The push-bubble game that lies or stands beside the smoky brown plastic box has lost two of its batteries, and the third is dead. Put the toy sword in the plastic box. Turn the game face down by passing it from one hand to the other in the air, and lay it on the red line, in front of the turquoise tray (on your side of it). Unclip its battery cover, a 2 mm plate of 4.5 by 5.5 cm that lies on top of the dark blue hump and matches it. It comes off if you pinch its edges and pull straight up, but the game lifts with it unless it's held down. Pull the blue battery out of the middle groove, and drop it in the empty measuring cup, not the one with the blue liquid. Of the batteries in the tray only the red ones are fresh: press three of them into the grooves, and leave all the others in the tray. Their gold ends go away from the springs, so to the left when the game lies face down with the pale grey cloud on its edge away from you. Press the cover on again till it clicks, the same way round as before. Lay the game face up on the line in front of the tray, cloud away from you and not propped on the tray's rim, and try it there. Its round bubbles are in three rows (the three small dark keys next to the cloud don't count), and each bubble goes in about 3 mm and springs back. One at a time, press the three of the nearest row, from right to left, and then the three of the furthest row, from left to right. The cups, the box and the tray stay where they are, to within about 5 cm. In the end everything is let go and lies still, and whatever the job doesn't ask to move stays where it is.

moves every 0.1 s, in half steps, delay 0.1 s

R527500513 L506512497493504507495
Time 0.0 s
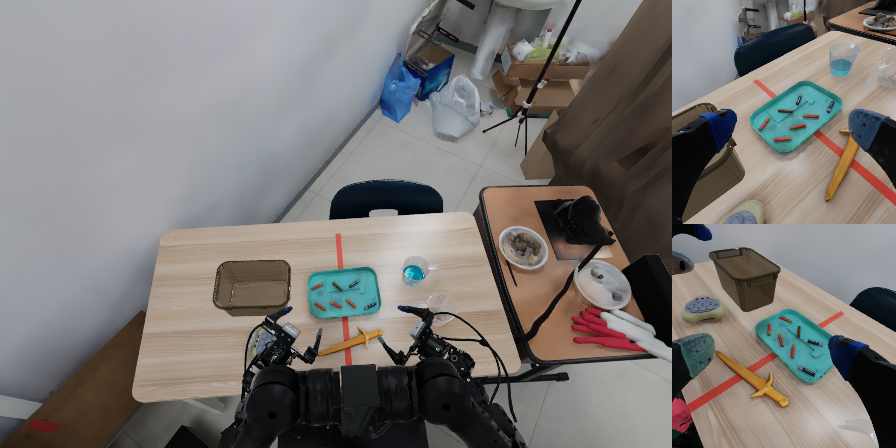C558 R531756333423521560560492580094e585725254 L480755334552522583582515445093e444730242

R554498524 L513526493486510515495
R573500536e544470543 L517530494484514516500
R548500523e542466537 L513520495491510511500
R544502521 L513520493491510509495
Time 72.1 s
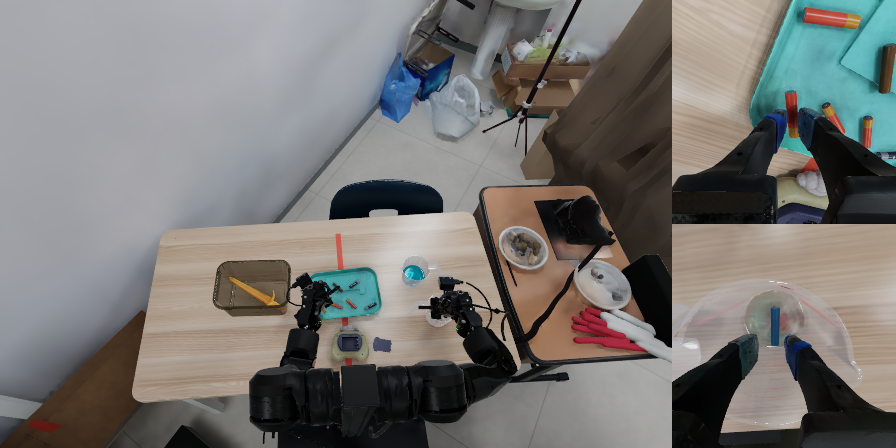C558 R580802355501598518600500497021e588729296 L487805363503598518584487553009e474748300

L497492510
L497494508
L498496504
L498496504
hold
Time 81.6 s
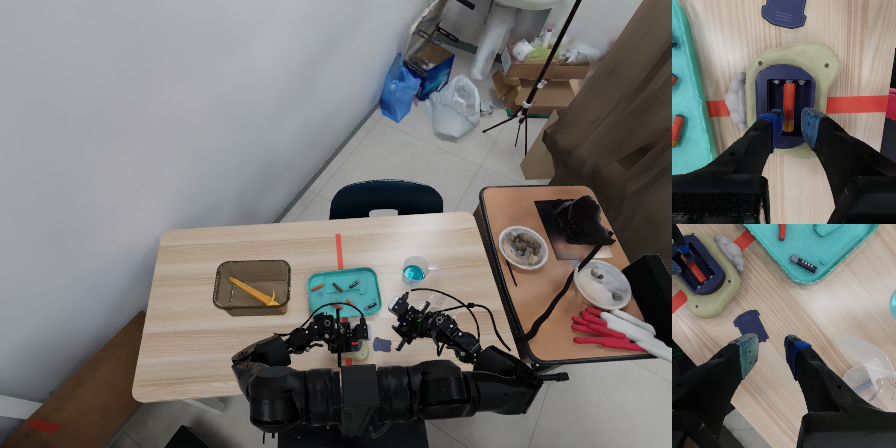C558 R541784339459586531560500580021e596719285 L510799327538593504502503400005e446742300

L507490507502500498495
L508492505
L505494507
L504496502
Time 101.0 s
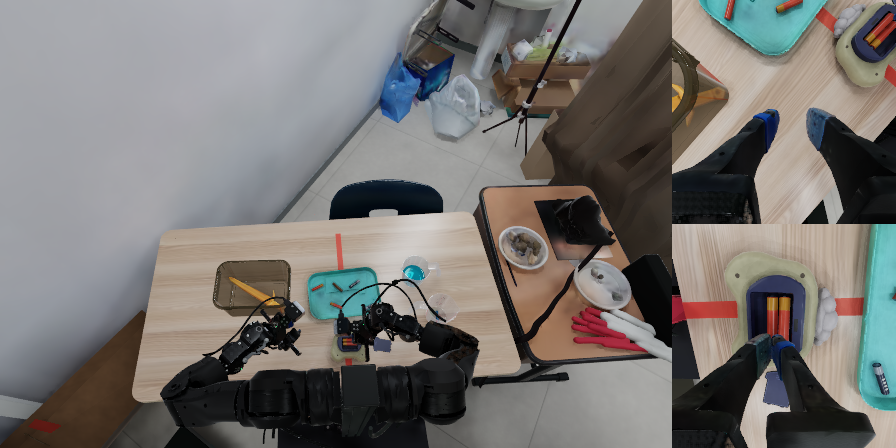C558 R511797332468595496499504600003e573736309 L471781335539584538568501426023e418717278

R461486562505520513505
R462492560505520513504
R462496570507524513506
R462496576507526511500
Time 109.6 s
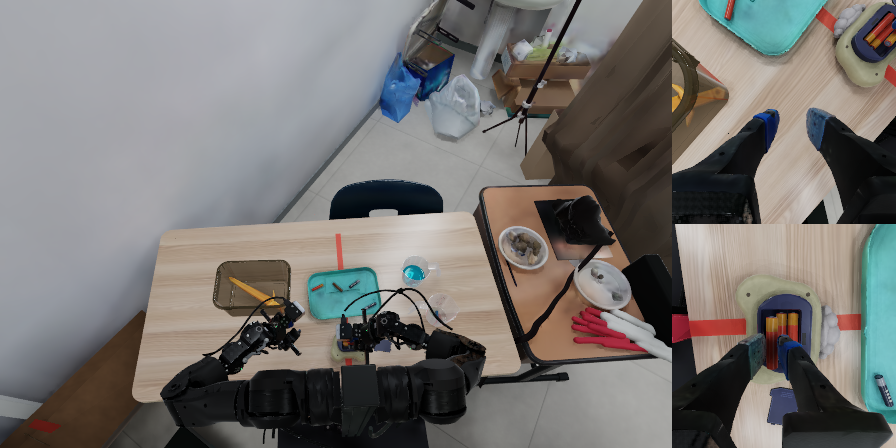C558 R508798328456590499498500600009e577736304 L471781335539584538568501426023e418717278

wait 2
R496506498
R494510497
R494514495
R496514496
R498508496
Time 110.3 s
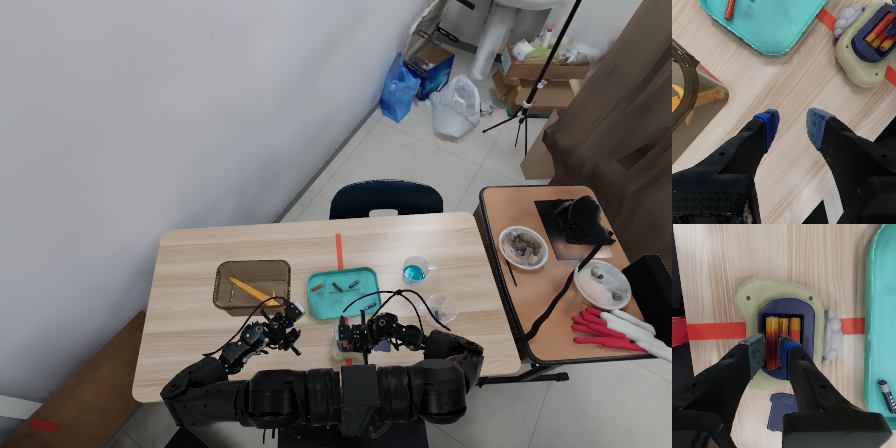C558 R507801327456590499498500600009e576737304 L471781335539584538568501426023e418717278

hold
R500500500500500502514
R500500500500500502507
R502500500500500500505
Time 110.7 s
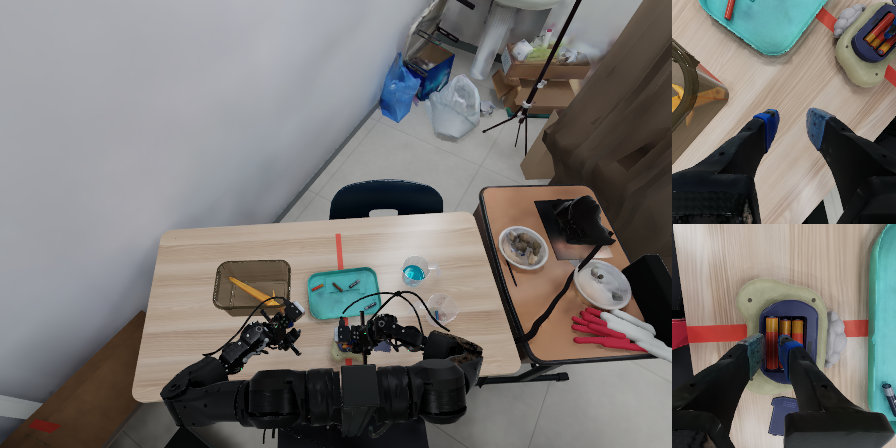C558 R507801327455589499498500600018e576737303 L471781335539584538568501426023e418717278

hold
hold
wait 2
R502488504
R503478506502502500500
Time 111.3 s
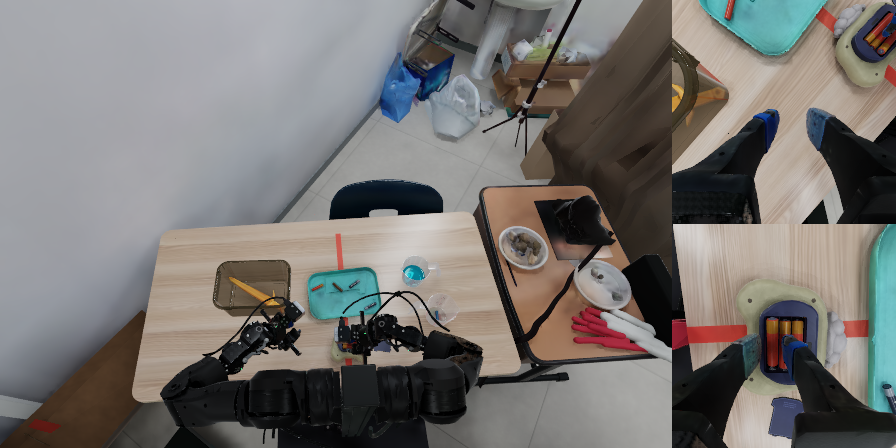C558 R507801327455589499498500600017e576737303 L471781335539584538568501426023e418717278

R503482506
R501490506
R501496506
R502498504
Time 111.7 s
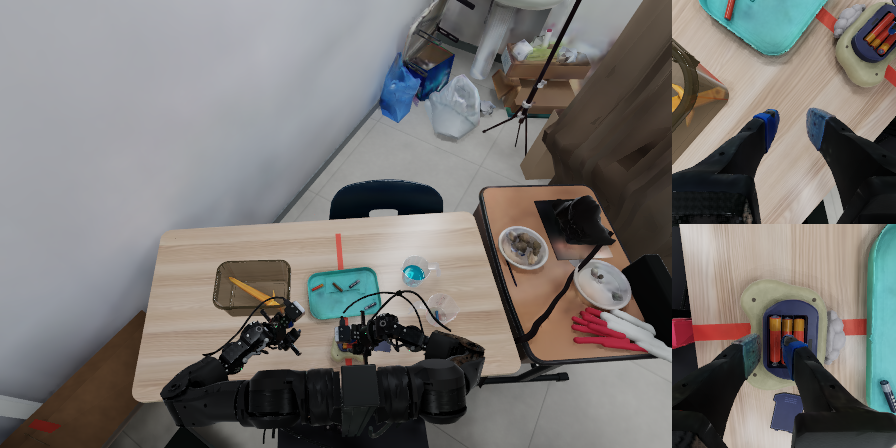C558 R507799327455589499498500600017e577736303 L471781335539584538568501426023e418717278

R502498504
R502498504
R502498504
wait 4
R500500500500500500483
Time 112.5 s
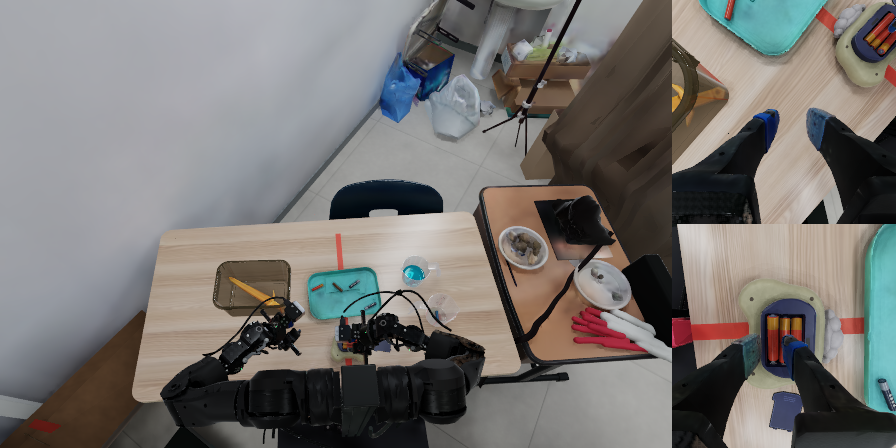C558 R507799327455589500498500600017e577736303 L471781335539584538568501426023e418717278

R500500500500500500483
R500500500500500500494
hold
hold
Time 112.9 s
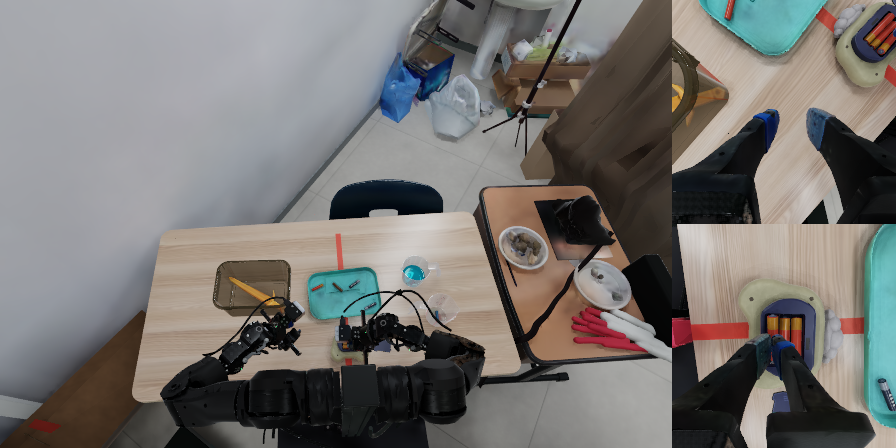C558 R507799327455589500498500600000e576737303 L471781335539584538568501426023e418717278

hold
R500504498505500486500
R500510498509502475500
R489510493505498486500
R487512489
R497512492e493512487
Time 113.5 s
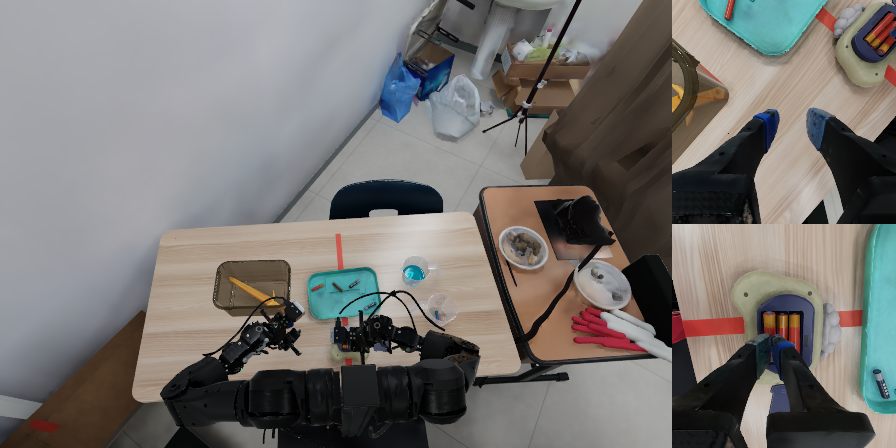C558 R508800327465593504499495600000e574738304 L471781335539584538568501426023e418717278

R505512492e497510486
R511516491
R511514493
R515516493
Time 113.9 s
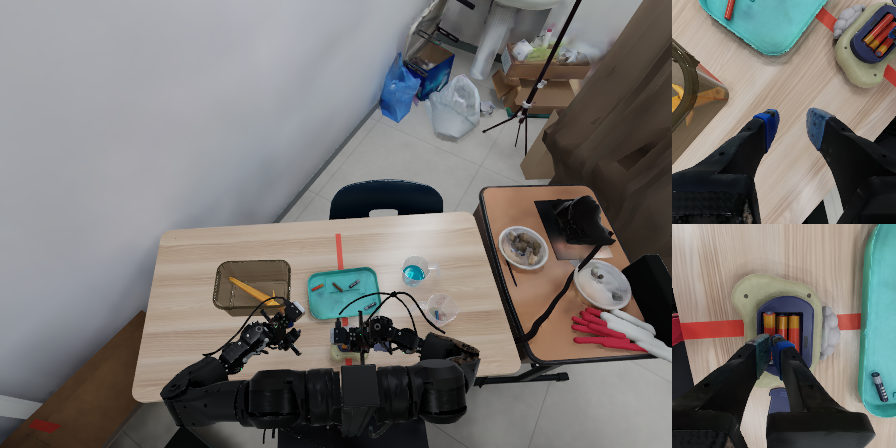C558 R507800327463593505499494600000e574739302 L471781335539584538568501426023e418717278

R517518492
R515518492497500494500
R515518492497502494500
R515518493497502494500
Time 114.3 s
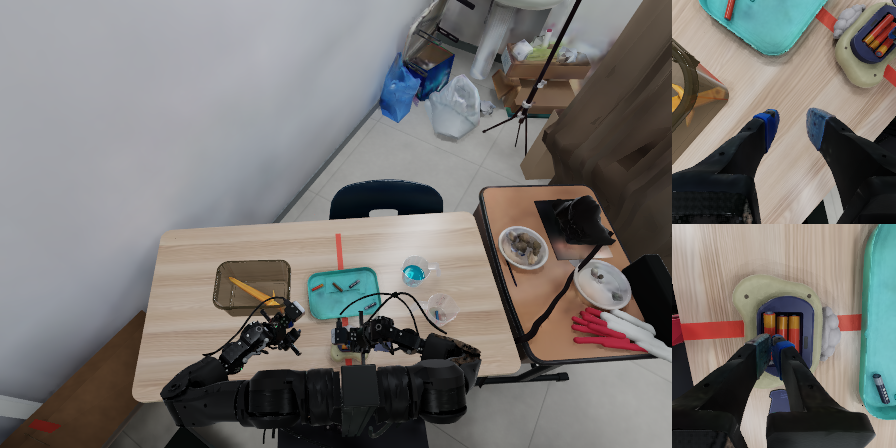C558 R507800327462592504499495600000e575738302 L471781335539584538568501426023e418717278

R515518492499500492500
R515518492499500492500
R515518492499500492500
R515518492499500492500
R515518492499500492500
R515518492499500492500
R515518492499500492500
R515518492499500492500
R515518492499500492500
R515516492499500492500
R509506495497498494514
R502494498495498493509
R498488500494498495513
R488482497494496499506
R486486501496496502505
